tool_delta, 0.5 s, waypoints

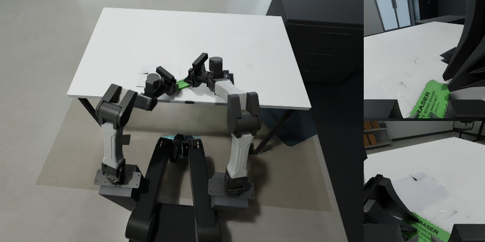R 42 781 696, -79 33 52, 56 3 83, 19. L -16 827 701, 65 21 73, 74 7 -67, 18. Camera 852, 2 87 50, 100 -2 0

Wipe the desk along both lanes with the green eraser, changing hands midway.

R494495507503500498501 L486515487495486494501
